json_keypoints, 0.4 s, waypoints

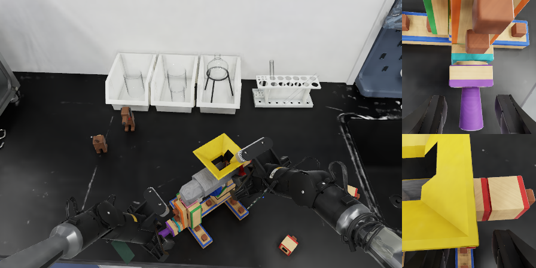R 386 -64 165, 56 43 -71, 63 -78 2, 33. L 273 133 46, 23 -48 -85, -77 -62 15, 39. Camera -1 24 766, 65 3 -76, 5 -100 0
{"right": {"points": [319.7, -115.5, 250.3, 369.7, -43.4, 164.2, 403.0, -84.5, 165.4]}, "left": {"points": [245.1, 190.7, 147.8, 249.9, 114.6, 50.6, 295.3, 151.6, 41.9]}}

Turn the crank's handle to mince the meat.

{"right": {"points": [310.5, -119.9, 257.5, 358.8, -47.8, 170.5, 392.3, -89.1, 171.1]}, "left": {"points": [245.3, 195.1, 158.8, 251.6, 118.3, 62.1, 297.2, 155.7, 53.7]}}
